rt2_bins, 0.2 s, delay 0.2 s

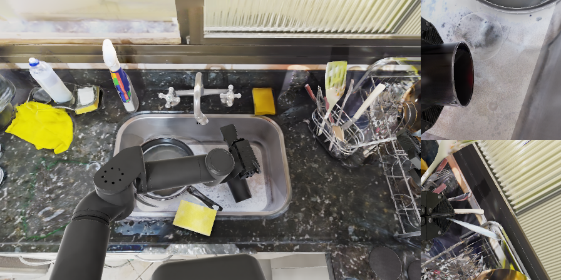R 437 -533 386, 96 1 -26, -12 -88 -45, 3. L 436 -103 84, 12 3 -99, 32 -95 1, 73. Camera 124 -2 1015, 44 -2 -90, -2 -100 1

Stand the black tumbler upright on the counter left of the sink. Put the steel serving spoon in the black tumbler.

0 124 120 147 128 128 128 255 131 125 141 131 120 119 136
